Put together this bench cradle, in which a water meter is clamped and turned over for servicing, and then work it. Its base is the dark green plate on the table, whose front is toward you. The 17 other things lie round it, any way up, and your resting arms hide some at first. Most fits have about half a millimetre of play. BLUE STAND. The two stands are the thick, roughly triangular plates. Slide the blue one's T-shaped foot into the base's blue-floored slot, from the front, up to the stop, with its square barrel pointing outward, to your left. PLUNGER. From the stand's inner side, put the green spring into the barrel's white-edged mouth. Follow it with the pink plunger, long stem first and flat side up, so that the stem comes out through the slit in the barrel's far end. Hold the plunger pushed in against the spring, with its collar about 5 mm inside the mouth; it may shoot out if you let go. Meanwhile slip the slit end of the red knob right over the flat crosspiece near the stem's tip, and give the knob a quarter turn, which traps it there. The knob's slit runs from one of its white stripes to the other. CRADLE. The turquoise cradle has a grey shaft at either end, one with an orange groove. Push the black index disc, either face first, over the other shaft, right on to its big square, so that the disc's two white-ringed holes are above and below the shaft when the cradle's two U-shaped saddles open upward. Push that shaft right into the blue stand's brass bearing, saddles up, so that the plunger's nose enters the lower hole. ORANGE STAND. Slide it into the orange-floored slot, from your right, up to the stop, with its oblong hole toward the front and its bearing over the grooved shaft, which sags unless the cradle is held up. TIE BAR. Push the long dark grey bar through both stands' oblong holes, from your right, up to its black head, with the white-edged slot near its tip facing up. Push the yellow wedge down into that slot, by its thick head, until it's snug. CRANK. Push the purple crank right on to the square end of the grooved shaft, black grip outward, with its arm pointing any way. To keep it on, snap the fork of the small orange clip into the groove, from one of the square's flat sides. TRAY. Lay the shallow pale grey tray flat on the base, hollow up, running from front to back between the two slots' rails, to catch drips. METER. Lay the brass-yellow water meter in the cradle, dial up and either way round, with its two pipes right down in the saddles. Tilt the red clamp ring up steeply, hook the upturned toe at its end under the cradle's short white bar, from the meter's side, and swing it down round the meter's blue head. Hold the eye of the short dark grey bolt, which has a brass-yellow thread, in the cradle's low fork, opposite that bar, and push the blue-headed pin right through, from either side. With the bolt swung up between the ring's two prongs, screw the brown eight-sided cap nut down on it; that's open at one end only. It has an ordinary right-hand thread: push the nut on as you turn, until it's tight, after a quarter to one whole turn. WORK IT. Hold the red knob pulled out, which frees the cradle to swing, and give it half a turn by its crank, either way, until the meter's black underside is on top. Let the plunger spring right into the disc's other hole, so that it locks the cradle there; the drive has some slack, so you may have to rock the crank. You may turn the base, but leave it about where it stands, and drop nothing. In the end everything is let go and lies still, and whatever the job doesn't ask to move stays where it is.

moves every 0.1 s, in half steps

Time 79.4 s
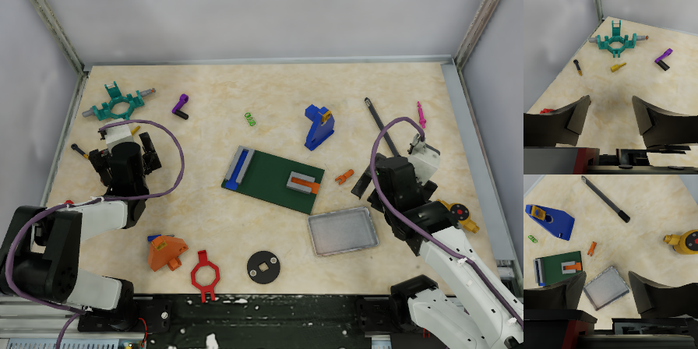C561 R560708355517565574587525458086 L406716388458535584590505543086

L535494495492512501500
L569486490486524501500
L624472504485542499500
L667450527490556497500
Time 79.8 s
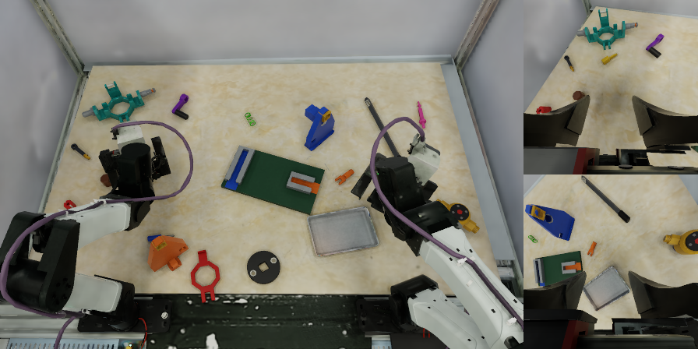C561 R560708355517565574587525458086 L417717386468541585595509531086

L689446545496564495500
L695458543494566496500
L693480534491566499500
L693488528490568502500
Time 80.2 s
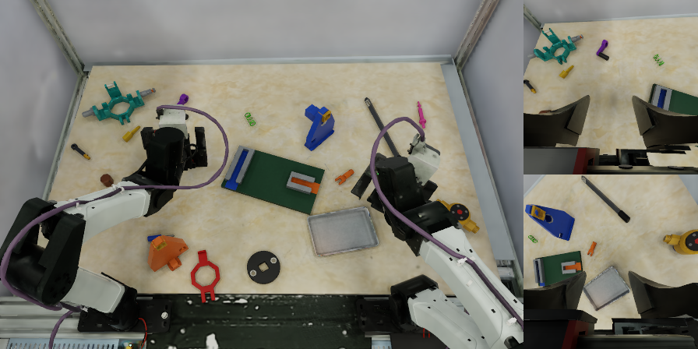C561 R560708355517565574587525458086 L446712392498544590600506499086

L695486527492568501500
L696484525494568500500
L699484522493568498500
L701490514493570498500
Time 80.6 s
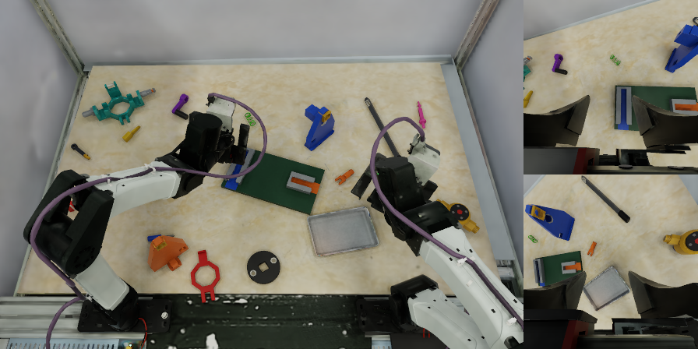C561 R560708355517565574587525458086 L474712397526549583594506467086

L700494508495570498500
L698498503495568498500
L690500504497564497500
L680498505500558496500
